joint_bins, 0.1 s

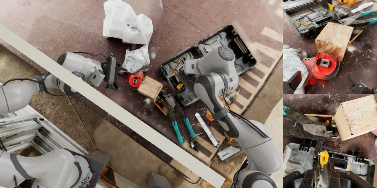R joints 131 -82 -95 -94 -63 96 -113, 603 -100 98, -22 24 -94, 44 89 13, 26. L joints -92 -66 110 -138 36 154 70, 520 179 86, 19 -69 -69, -97 -26 -1, 88. Camera 292 2 1257, 16 6 -99, 36 -93 0

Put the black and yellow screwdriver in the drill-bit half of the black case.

129 126 127 131 128 130 129 0 128 128 128 128 128 128 128 255
